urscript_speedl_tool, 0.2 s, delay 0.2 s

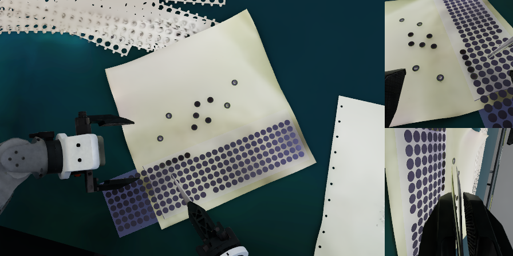R 11 802 24, -49 38 78, -19 -92 33, 7. L -86 771 111, 88 45 14, 10 11 -99, 81. Camera 858, 1 98 19, 100 -1 0

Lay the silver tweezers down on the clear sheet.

speedl(in_tool([0.006, -0.009, 0.018, 0.00, 0.00, 0.00]), a=5) # right
rq_move(235) # right
speedl(in_tool([0.000, 0.000, 0.000, 0.00, 0.00, 0.00]), a=5) # left
rq_move(0) # left
